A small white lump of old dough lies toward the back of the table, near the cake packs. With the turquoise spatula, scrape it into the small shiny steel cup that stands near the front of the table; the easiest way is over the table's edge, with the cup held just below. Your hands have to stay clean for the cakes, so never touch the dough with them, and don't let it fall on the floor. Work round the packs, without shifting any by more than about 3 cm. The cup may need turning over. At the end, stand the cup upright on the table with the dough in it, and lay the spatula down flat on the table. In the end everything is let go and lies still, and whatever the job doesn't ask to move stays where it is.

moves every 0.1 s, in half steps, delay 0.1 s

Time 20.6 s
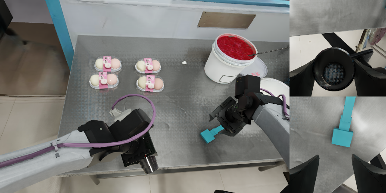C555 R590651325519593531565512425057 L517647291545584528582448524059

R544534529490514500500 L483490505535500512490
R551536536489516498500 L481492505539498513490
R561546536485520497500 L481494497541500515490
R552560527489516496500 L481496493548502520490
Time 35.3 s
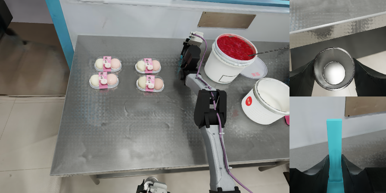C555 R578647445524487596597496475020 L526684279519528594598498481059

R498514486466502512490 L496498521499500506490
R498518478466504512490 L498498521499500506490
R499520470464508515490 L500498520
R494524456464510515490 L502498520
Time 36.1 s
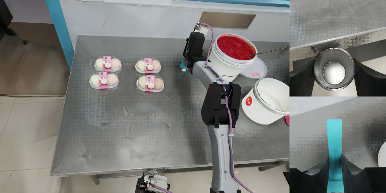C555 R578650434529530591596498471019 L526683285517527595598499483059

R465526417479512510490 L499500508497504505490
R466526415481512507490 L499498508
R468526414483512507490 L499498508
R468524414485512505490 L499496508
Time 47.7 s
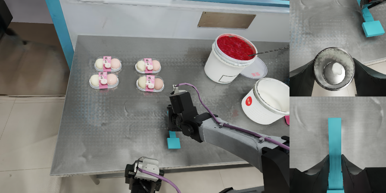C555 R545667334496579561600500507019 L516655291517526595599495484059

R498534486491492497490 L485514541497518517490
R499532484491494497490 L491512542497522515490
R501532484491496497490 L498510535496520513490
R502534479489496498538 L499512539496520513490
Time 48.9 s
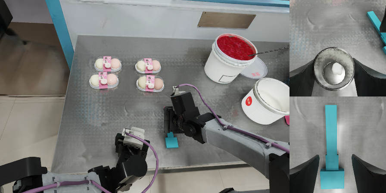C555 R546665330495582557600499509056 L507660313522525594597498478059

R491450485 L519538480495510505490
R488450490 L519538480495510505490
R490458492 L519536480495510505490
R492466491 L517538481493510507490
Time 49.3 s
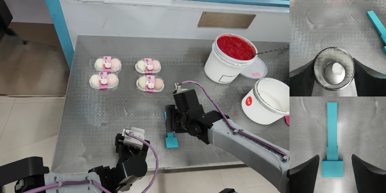C555 R546659328495582557599499510056 L507660313522525594597498478059

R493476495 L517538481493510507490
R493478495 L517530481495510505490
R493476495 L514516487496508503490
R493474493 L512506490
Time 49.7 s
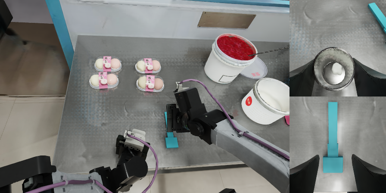C555 R546656327494582557599499511056 L508664312523528593597500476059

R493472495 L509504492
R493476495 L507504493
R493484497 L503504495
R494488499 L504504497
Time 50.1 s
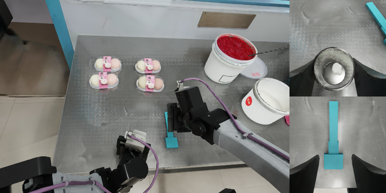C555 R546653326494582557599500511056 L508664312524528593597500475059

R496490499 L502504498
R496490499 L502504498
R496492499 L502504498
R496492501
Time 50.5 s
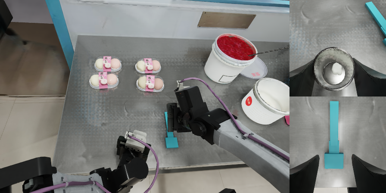C555 R546653326494582557599500511056 L509664311525528593597500474059

R498494500
R500498500
hold
hold
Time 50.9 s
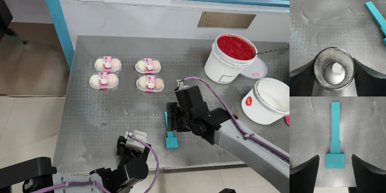C555 R545652326493581558599501511056 L509664311525528593597500474059

hold
L500502500500500500529
L500502500500500500529
L500498502500498500521
L497484507503496495500
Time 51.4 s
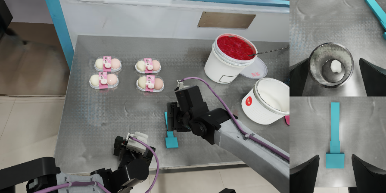C555 R545652326494581558599500511056 L509667310527531591596502472086

L497480509505494495500
L497480509505494495500
L497480509505494495500
L497482507503496495500
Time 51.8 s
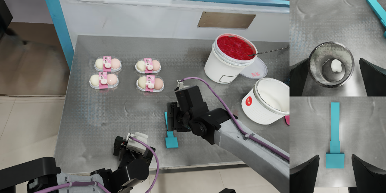C555 R545652326494581558599500511056 L509667310526531592596502472086

L498484502503496495500
L494476479
L488470457
L483464438
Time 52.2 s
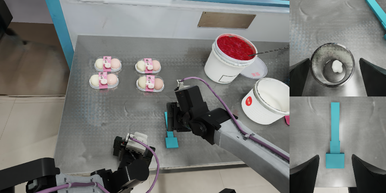C555 R545652326494581558599500511056 L509665309525529592596502473086

L475468439
L474474448
L477482463
L478468469
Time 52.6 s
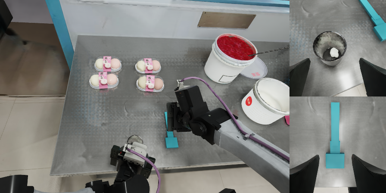C555 R545652326494581558599500511056 L508659300526528592596501472086

L476454468
L484456477
L492470487501498494500
L493492497
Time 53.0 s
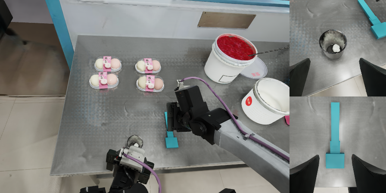C555 R545652326494581558599500511056 L505653295526528592596501473086

L495500497
L495498497
L495498497
L497496496
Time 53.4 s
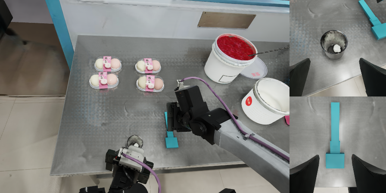C555 R545652326494581558599500511056 L505653295525528593596501473086

hold
hold
hold
hold
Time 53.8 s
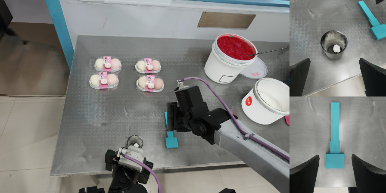C555 R545652326494581558599500511056 L505652295525528593596501474086

hold
hold
hold
hold
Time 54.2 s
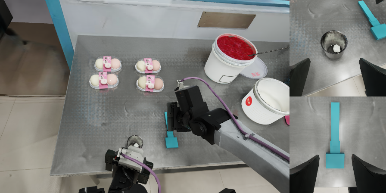C555 R545652326494581558599500511056 L505652295525528593596501474086

hold
hold
hold
hold
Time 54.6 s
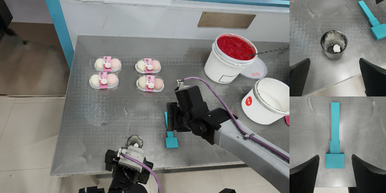C555 R545652326494581558599500511056 L505652295525528593596501474086

hold
hold
hold
hold
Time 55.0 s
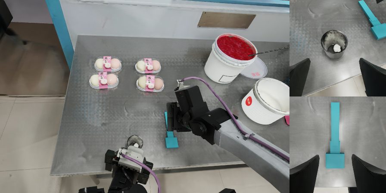C555 R545652326494581558599500511056 L505652295525528593596501474086

done
